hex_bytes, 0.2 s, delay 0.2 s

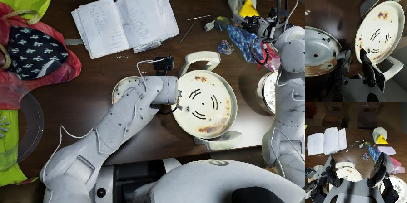R 431 535 431, -15 56 82, 98 -2 20, 120. L 240 777 227, 41 88 23, 91 -40 -8, 23. Camera 858, 21 95 24, 98 -22 0

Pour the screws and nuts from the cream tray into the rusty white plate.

8008008008008008000007F780C81E800800800D14
